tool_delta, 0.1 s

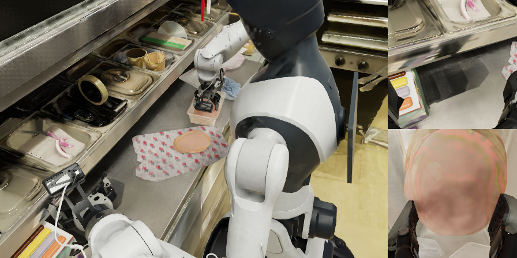R 58 815 990, 0 100 0, -96 0 29, 89. L -267 559 380, -64 27 72, 74 -5 67, 120. Camera 843, 0 69 72, 100 0 0

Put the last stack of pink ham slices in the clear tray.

R500500485500500500499
